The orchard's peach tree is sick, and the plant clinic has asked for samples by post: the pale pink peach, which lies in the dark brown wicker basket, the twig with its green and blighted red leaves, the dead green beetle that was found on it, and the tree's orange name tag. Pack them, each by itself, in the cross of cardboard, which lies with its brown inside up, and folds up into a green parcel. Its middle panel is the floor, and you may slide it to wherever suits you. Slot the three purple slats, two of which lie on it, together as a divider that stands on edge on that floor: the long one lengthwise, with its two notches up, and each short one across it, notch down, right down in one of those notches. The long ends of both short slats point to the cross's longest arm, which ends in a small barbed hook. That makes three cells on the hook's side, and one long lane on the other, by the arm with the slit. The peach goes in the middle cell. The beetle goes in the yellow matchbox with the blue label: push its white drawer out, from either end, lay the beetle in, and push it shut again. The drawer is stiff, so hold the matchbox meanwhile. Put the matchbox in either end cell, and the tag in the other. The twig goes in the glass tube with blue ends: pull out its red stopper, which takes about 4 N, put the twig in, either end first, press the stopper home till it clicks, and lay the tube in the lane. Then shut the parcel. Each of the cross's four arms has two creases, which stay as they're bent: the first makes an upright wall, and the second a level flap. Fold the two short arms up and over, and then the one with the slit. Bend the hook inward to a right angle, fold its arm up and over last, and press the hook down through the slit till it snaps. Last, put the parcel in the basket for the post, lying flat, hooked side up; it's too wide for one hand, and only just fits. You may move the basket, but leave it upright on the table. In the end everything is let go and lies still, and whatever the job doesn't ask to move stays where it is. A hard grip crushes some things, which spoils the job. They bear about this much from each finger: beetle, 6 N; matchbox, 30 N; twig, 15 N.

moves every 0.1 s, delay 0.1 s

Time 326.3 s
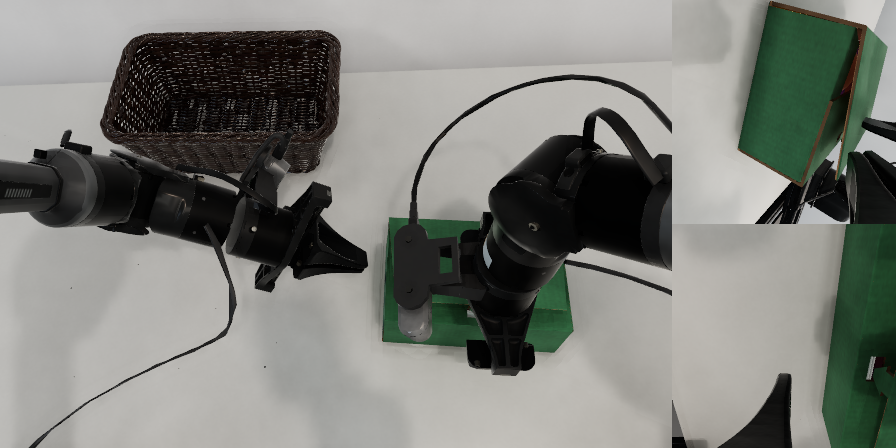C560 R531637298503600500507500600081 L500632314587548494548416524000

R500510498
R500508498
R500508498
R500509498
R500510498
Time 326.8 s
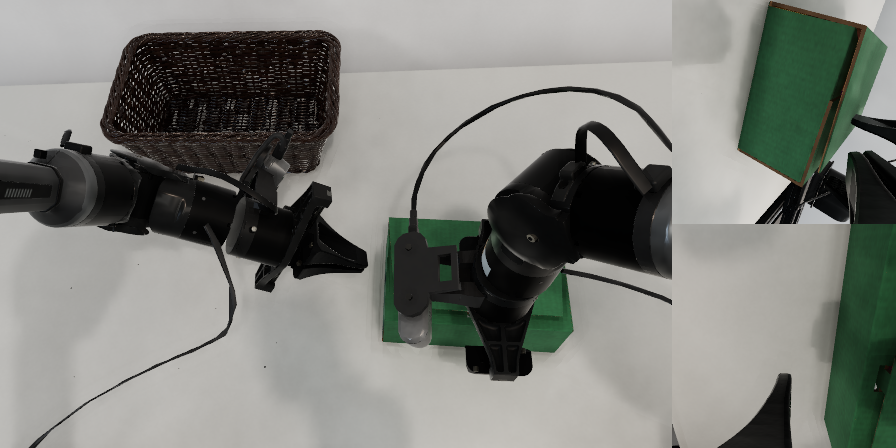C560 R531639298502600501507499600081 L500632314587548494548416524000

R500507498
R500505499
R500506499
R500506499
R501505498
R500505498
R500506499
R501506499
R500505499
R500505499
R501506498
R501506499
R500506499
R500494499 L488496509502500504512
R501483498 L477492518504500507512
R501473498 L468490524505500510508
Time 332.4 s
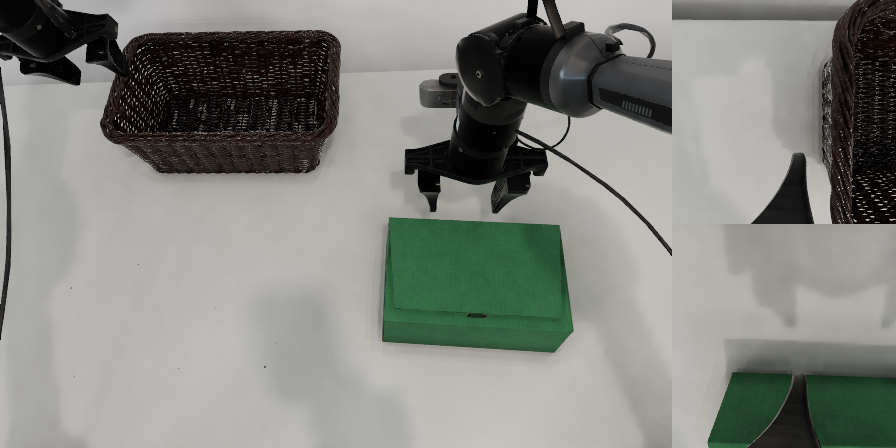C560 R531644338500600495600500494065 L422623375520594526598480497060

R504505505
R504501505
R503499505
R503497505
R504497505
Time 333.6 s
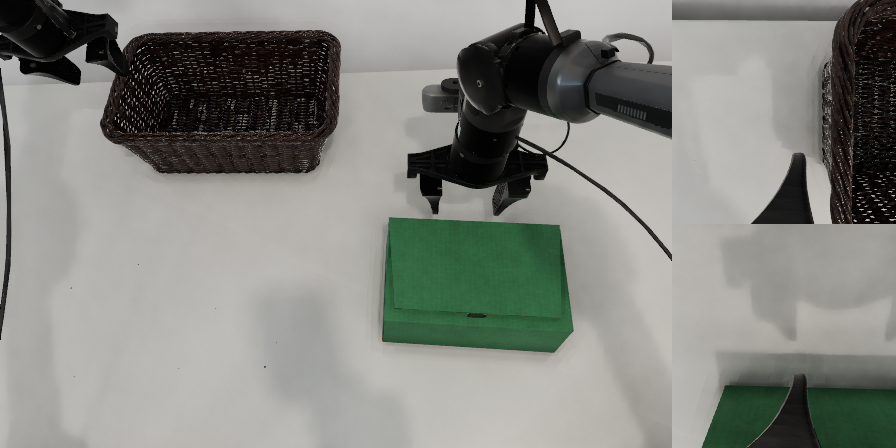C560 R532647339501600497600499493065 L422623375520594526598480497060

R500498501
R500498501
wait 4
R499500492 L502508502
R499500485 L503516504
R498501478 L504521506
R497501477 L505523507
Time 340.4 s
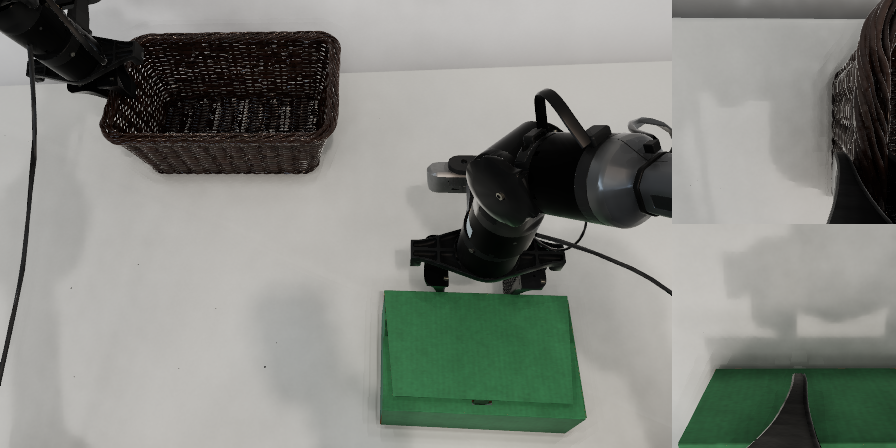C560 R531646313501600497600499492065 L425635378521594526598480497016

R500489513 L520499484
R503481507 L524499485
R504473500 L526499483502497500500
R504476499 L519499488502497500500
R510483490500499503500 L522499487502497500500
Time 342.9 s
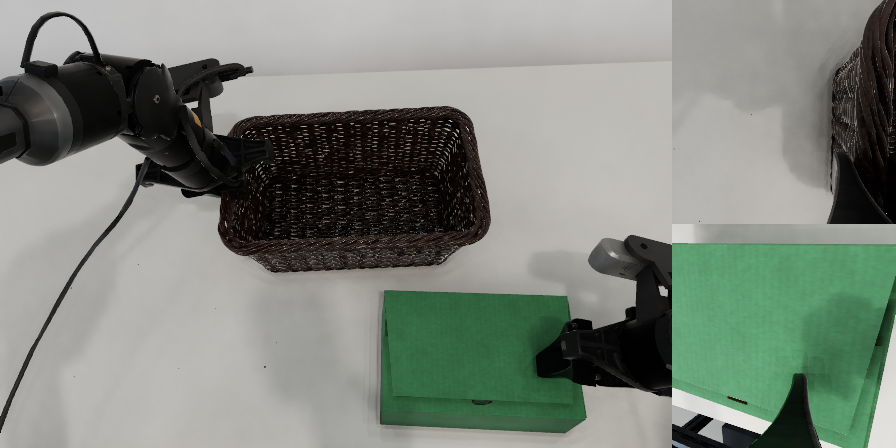C560 R550641288459591507591541497064 L465635340519595525598480504016

L509501498
L509500499
L509501499
L507501500
L504501502
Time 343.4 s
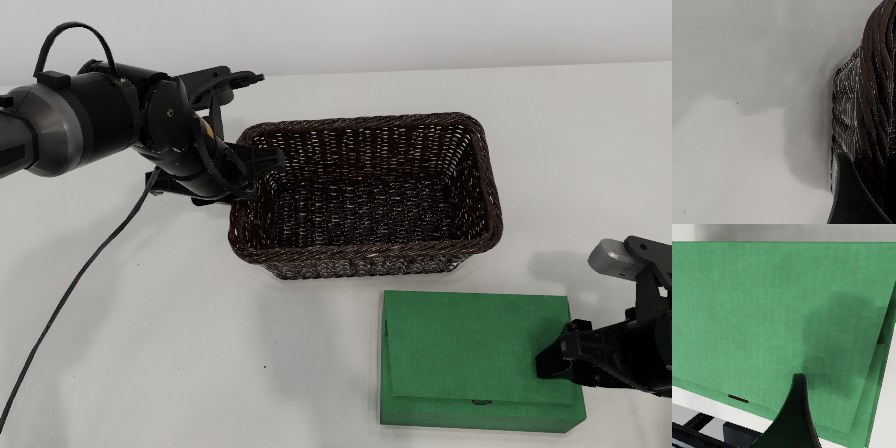C560 R550641288459591507591541497064 L468635337519595525598480504016

L503501503
L502500504
L502501504
L502501504
L502500504
L501500503
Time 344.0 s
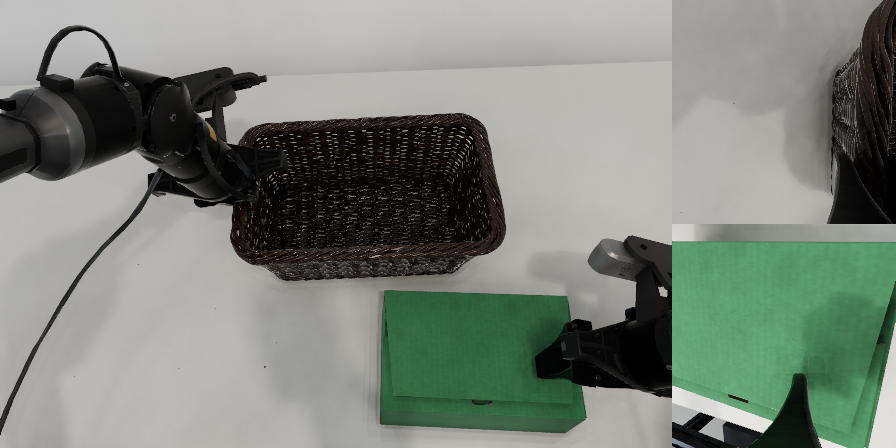C560 R550641288459591507591541497064 L468635337519595526598480504016

L501501502
hold
hold
hold
hold
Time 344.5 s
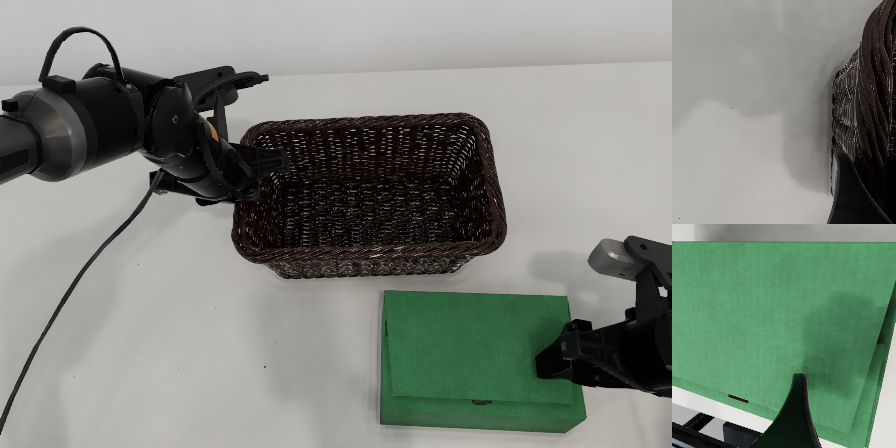C560 R550641288459591507591541497064 L469635338519594528598480503016

R498501499 L500501500500499500535
R497501499500500501500 L500501500500499500535
R497501499 L497487495499499500522
L493473490
L493472490
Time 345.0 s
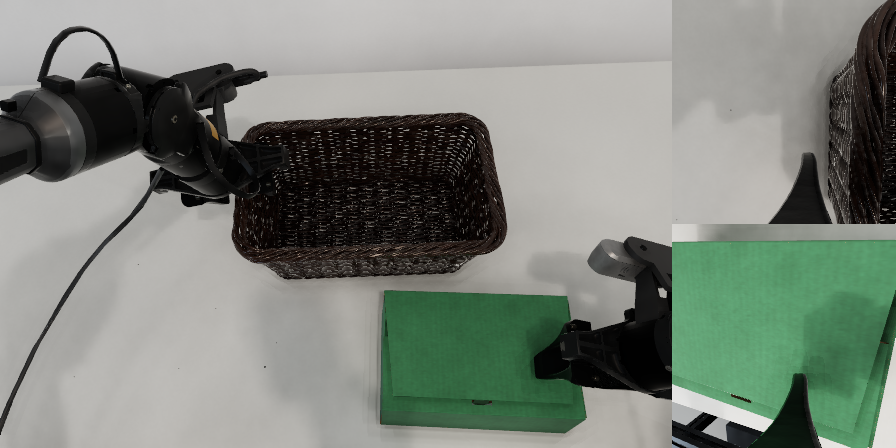C560 R550641288458590507590542496064 L469633338519594529598479504050

L503475482498501499508
L513480473497502497508
L515485472496502497500
L520492467494502496500
L524497464493503496500
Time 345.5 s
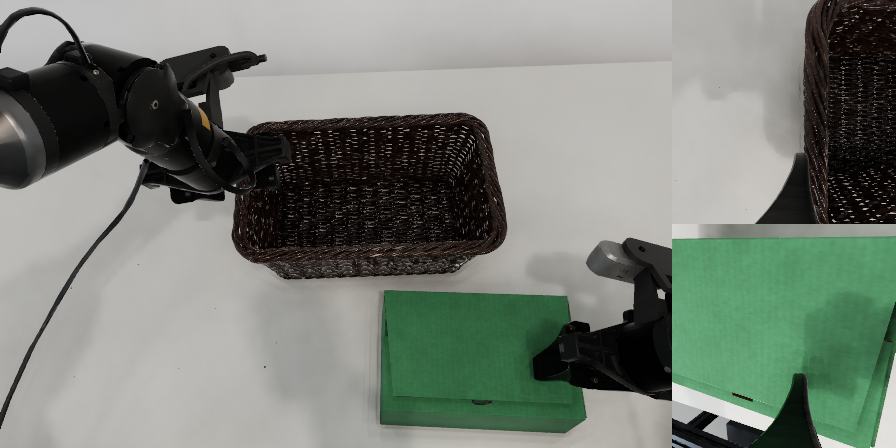C560 R549641288458590507590543496064 L472624332522593528597476502057

L527499461493504496500
L519500471494502497500
L519502471494502497500
L521505467494503496500
L526506462494504495500
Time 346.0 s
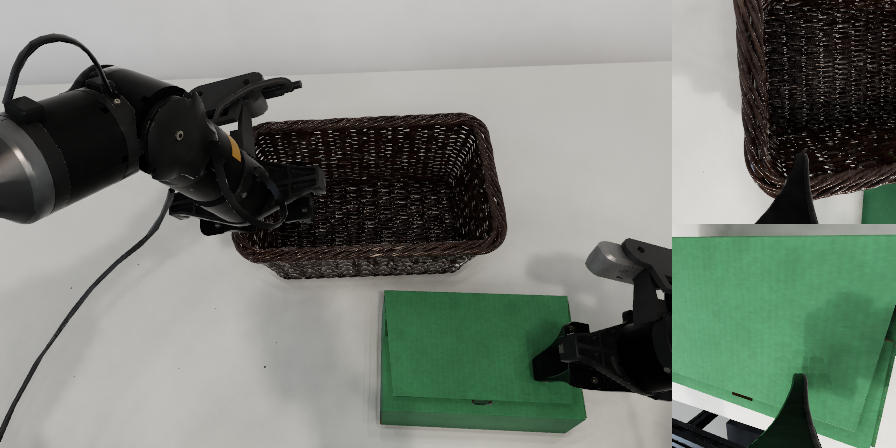C560 R549641287458590507590543496064 L482623321528593522596471499057

L519504473495502496500
L520505475496502496506
L523508472496502496506
L527512467495503495500
L519508476496502496500
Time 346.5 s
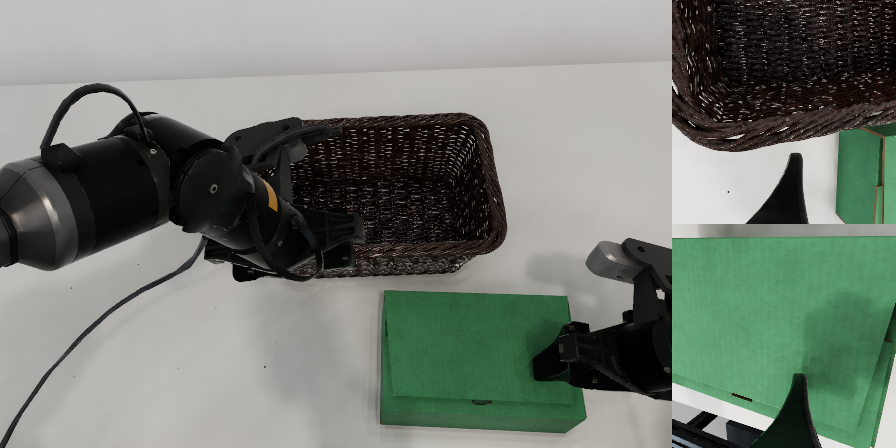C560 R549641288458590507590542496064 L491626309534593515594466496063

L518511477496502496500
L520516474496502496500
L523520471495503496500
L517517477495502498500
L514515480496501498500
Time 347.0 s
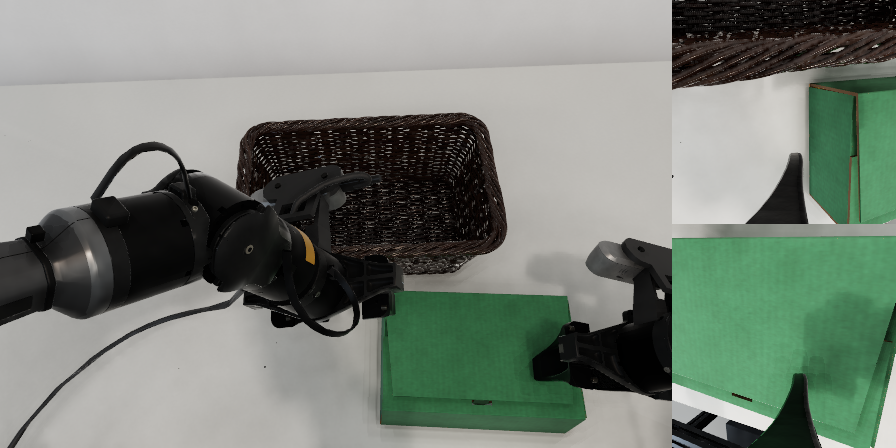C560 R549641288458590507590542496064 L500631300540591511592460494063

L512514482497501498500
L511514483497501498500
L509512485497501499500
L507511488497501500500
L505510489497501500500
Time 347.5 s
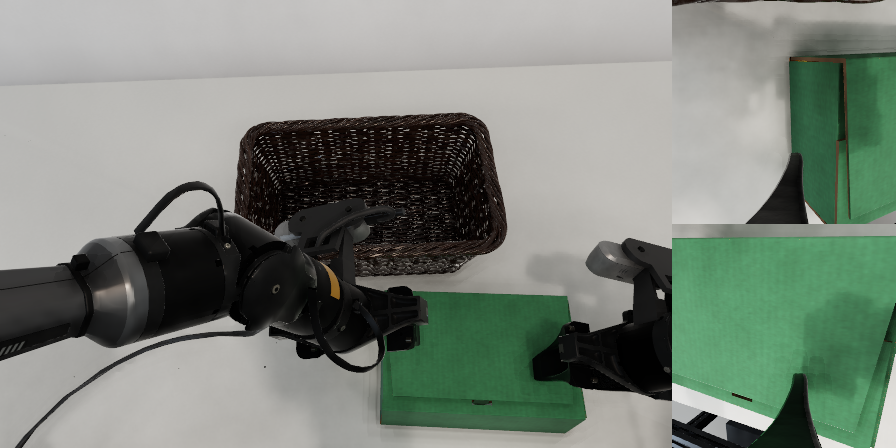C560 R549641288458590507590542496064 L506635294543590508590457493063

L504509490497501500500
L503509490497501500500
L503508490
L503509490
L501507492
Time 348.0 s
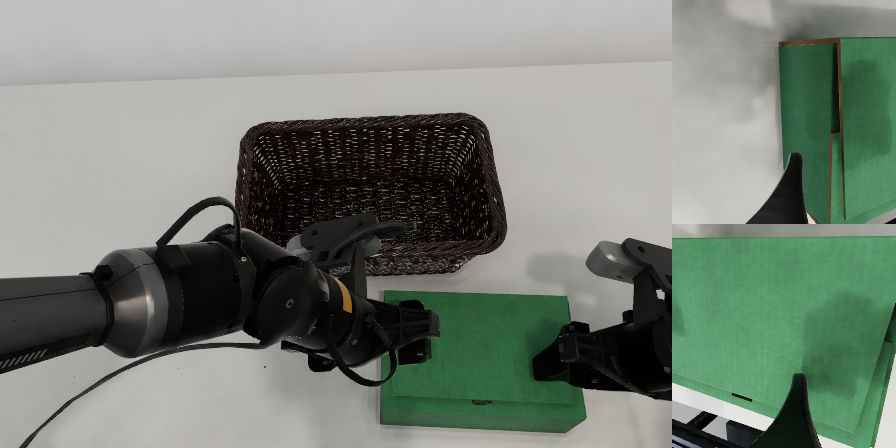C560 R549641288458590507590542496064 L508637292545589506589456493063

L499506494
L498505496
L498505496
L497504496
L497504496
L498504497
L498503497
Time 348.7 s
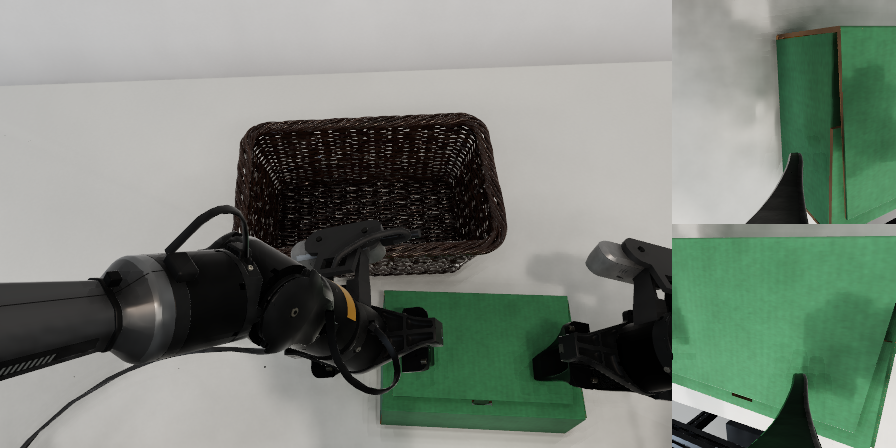C560 R549641288458590507590542496064 L508638291544589506590456493063

L499502498
hold
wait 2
R494505500 L505504497499502500500
R487509501 L511509495499503500500
R483508502 L511507496500503499500
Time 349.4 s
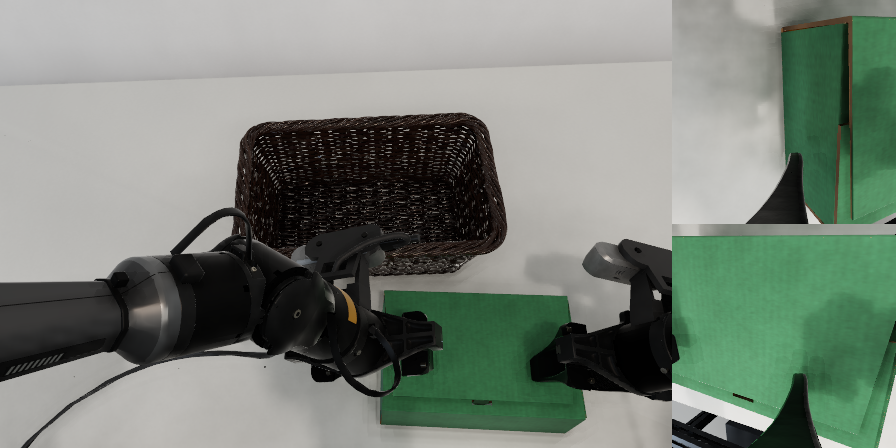C560 R548642287458590507591542497064 L509640289543590504590457494063

R481504502 L510501500
R477501502500501500500 L497497504
R471500502500500501500 L484498504502500499500
R467498503 L474498504
R464498502499500501500 L470498504502498499500
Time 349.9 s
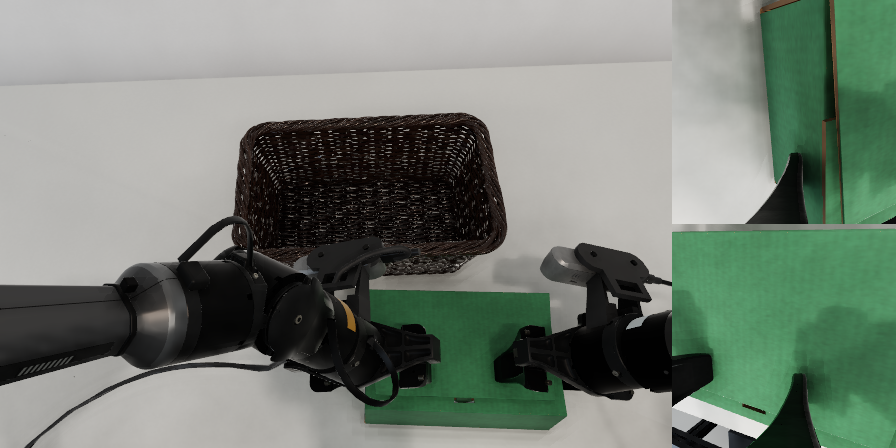C560 R540643288458591508591542499065 L507642288543590502590457493063

R464498502499500501500 L469499503
R464498501 L469499503
R475499500 L480498504
R478500500499499501500 L483498503502499499500
R500500500500500500500 L500500500500500500500
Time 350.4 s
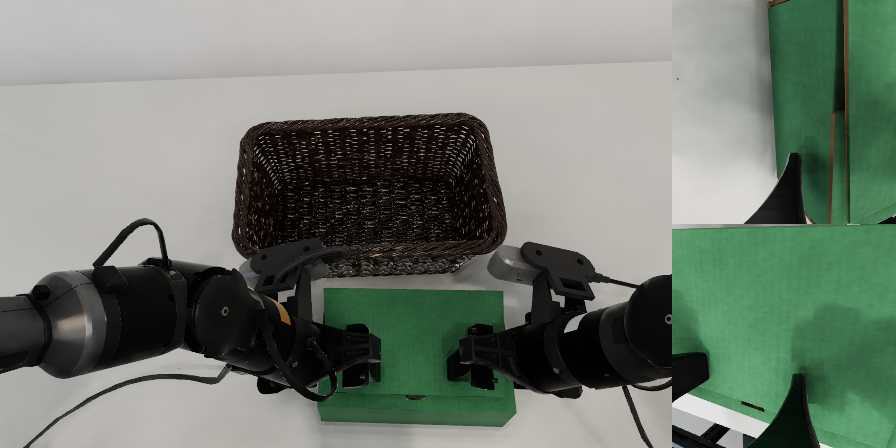C560 R529643288458591507591542499065 L495642288544590503590456495064

R500500500 L500500500
R502501501
R503501499
R503501500
R502501499
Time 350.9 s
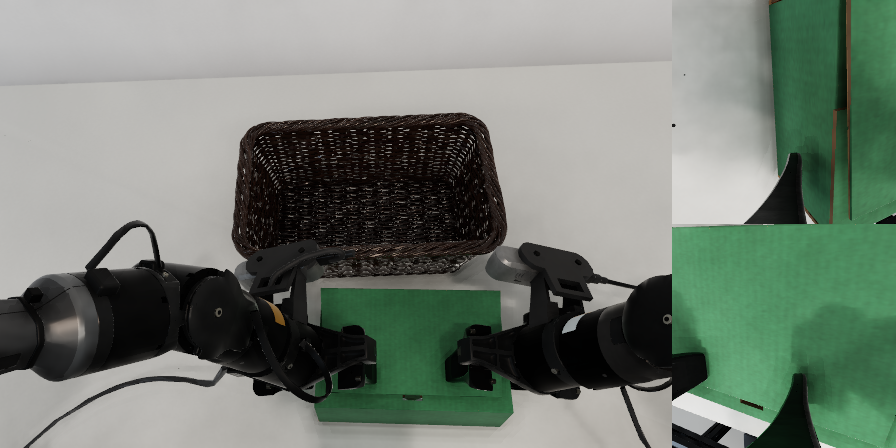C560 R529643288458590507591542499065 L495642287544590503590456495064

R502501499
R498500502499499499500 L501498507502500500500
R493499505 L502495512504500500500
R488499505 L498496511503500500500
R485499504500498500500 L492497508
R484499503 L487498504
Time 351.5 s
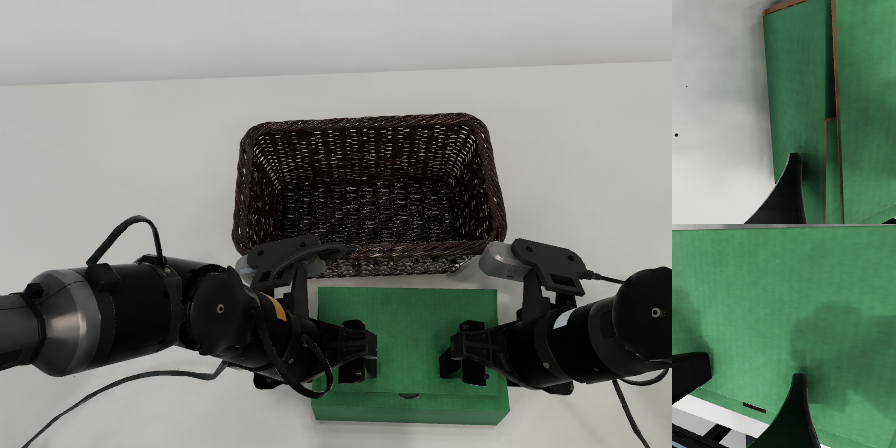C560 R527643289458591506591542498065 L494641289543590504590457494064

R483499503 L485498501501499500500
R487499503 L489497499
R488499503 L490497499
R488499503 L490497499
R488499502501498500500 L490498500
